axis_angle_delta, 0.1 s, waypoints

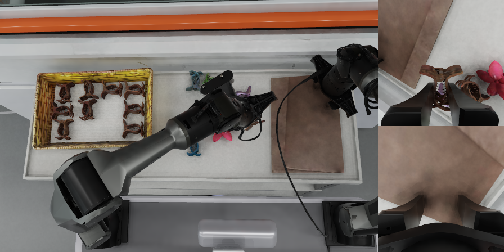R 311 -270 -60, 4 2 -100, 90 44 5, 51. L 242 -68 21, 23 -31 -92, -34 86 -38, 19. Camera 3 0 846, 25 8 -96, -2 -100 -9

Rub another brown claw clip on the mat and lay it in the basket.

right position: -1.2 -0.4 0.0; rotation: -0.13 0.89 0.45 2.5; gripper: 5.0
left position: 2.2 15.0 1.0; rotation: 0.84 -0.18 -0.51 15.9; gripper: 0.0
